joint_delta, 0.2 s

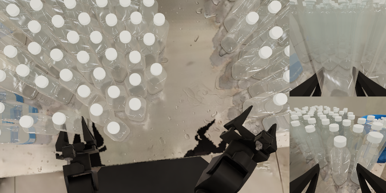R joints 9 6 29 -121 50 -65 67, 298 -259 181, 69 -68 -23, -70 -71 -1, 66. L joints 3 -37 -63 115 41 69 18, 346 211 78, 99 11 -10, 11 -99 0, 49. Camera 267 23 872, 16 -2 -99, -10 -99 0

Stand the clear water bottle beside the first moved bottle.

R493476476526511500509500 L502510510474510485512488
